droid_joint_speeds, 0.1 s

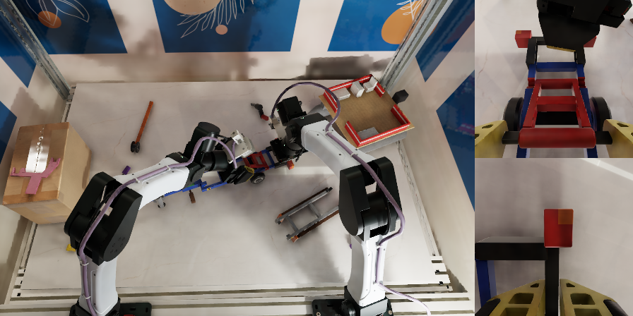R joints 17 123 94 -45 0 -3, 446 -164 39, 25 8 -96, 35 -94 1, 8. L joints -32 119 74 3 29 24, 403 -46 77, 30 -76 -58, -93 -36 -1, 67. Camera -37 -10 905, 48 -1 -88, -2 -100 0

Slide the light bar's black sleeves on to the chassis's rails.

[0.00, 0.01, 0.01, -0.01, -0.01, 0.00, 1.00, 0.01, 0.01, 0.00, 0.02, 0.02, 0.01, 0.71]
